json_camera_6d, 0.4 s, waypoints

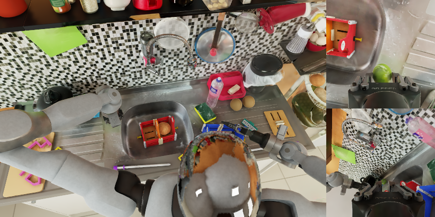R 275 63 937, -83 -39 39, 37 13 92, 16. L -246 67 1071, -10 33 94, -91 35 -22, 46. Camera 1127, 0 -55 -84
{"right": {"position": [0.275, 0.063, 0.937], "rotation": [0.413, -0.910, -0.034, 0.367, 0.133, 0.921], "gripper": 0.016}, "left": {"position": [-0.246, 0.067, 1.071], "rotation": [0.397, 0.879, -0.265, -0.912, 0.345, -0.221], "gripper": 0.046}}

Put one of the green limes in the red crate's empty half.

{"right": {"position": [0.275, 0.063, 0.937], "rotation": [0.413, -0.910, -0.035, 0.367, 0.131, 0.921], "gripper": 0.016}, "left": {"position": [-0.113, 0.074, 1.056], "rotation": [0.321, 0.904, -0.283, -0.943, 0.278, -0.183], "gripper": 0.033}}
